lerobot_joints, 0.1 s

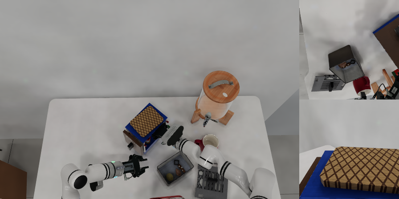R joints 37 102 -138 -69 30 7 21, 492 16 133, 62 60 -50, 70 -72 0, 9. L joints -15 -108 86 116 -68 -90 -124, 300 59 219, 24 -69 -68, 97 13 20, 24. Camera 55 46 1328, 44 -2 -90, -7 -100 -1
{"right_j1.pos": 37.5, "right_j2.pos": 102.1, "right_j3.pos": -137.7, "right_j4.pos": -68.8, "right_j5.pos": 30.1, "right_j6.pos": 7.0, "right_j7.pos": 20.6, "right_grip.pos": 15, "left_j1.pos": -15.1, "left_j2.pos": -107.6, "left_j3.pos": 86.2, "left_j4.pos": 115.5, "left_j5.pos": -68.0, "left_j6.pos": -90.4, "left_j7.pos": -124.1, "left_grip.pos": 39}

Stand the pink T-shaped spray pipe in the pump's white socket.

{"right_j1.pos": 37.7, "right_j2.pos": 103.0, "right_j3.pos": -138.3, "right_j4.pos": -66.9, "right_j5.pos": 30.2, "right_j6.pos": 5.7, "right_j7.pos": 20.6, "right_grip.pos": 0, "left_j1.pos": -15.1, "left_j2.pos": -107.6, "left_j3.pos": 86.2, "left_j4.pos": 115.5, "left_j5.pos": -68.0, "left_j6.pos": -90.4, "left_j7.pos": -124.1, "left_grip.pos": 39}
